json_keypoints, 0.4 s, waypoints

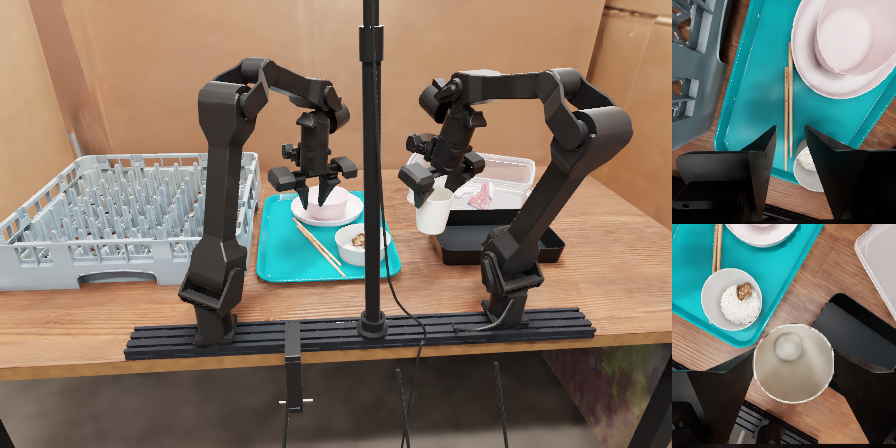R 224 -170 149, 23 13 -96, 50 -87 0, 74. L 305 72 109, 8 5 -100, 38 -92 -1, 32. Camera -611 104 556, 87 -8 -48, -9 -100 0
{"right": {"points": [196.1, -185.5, 264.9, 200.2, -129.1, 149.1, 247.3, -210.5, 149.3]}, "left": {"points": [294.8, 66.1, 228.3, 314.8, 47.5, 108.5, 294.8, 96.0, 109.1]}}

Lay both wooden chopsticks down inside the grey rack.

{"right": {"points": [196.2, -185.5, 265.1, 200.4, -129.2, 149.2, 247.6, -210.7, 149.5]}, "left": {"points": [300.5, 68.0, 133.2, 309.5, 45.1, 12.9, 289.5, 93.2, 13.6]}}
